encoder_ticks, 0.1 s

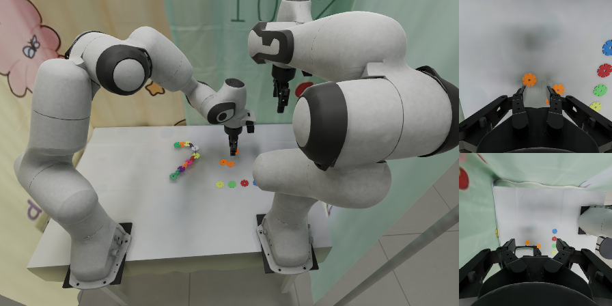R joints 0 -41 -1 -154 0 112 46, 328 -315 308, 0 1 -100, -100 3 0, 85. L joints -42 31 -10 -115 10 145 -13, 372 -159 41, 0 2 -100, -100 1 0, 42. Camera -404 -96 863, 67 -4 -74, -7 -100 0
2044,1577,2039,301,2046,3324,2571,85,1567,2404,1939,737,2157,3697,1903,42

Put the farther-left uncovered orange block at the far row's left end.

2044,1577,2039,301,2046,3324,2571,85,1573,2336,1935,622,2151,3754,1895,42
